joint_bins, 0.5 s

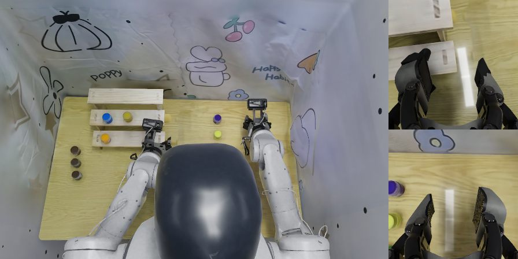R joints -76 -74 78 -102 -78 15 54, 524 -237 110, 76 -1 -64, 0 -100 1, 55. L joints 85 -75 -63 -118 83 22 -60, 432 129 133, 72 -12 -68, -15 -99 1, 55. Camera 28 10 1288, 36 -1 -93, -1 -100 0

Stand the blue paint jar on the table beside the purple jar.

128 128 128 128 128 128 128 115 123 154 71 127 86 106 112 117
